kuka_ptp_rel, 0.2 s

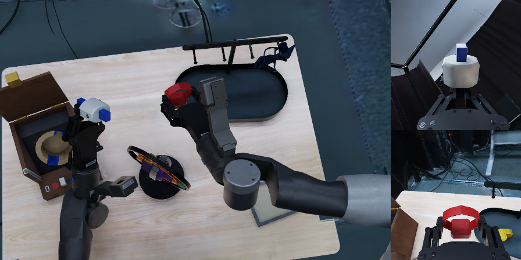R joints 48 39 -76 -123 83 7 -64, 467 -16 253, 85 30 -42, 24 -95 -19, 56. L joints 3 12 14 -77 67 -33 62, 454 175 293, 64 -18 75, 48 -67 -57, 13. Camera 120 -1 1121, 30 -4 -95, -13 -99 0

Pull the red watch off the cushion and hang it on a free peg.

R: PTP_REL {A1 -3.67, A2 -2.35, A3 -0.08, A4 4.17, A5 -7.26, A6 -1.03, A7 -1.71}
R: GRIP(15.0)
L: PTP_REL {A1 -0.14, A2 -0.03, A3 0.00, A4 0.07, A5 0.08, A6 -0.04, A7 0.12}
L: GRIP(0.0)
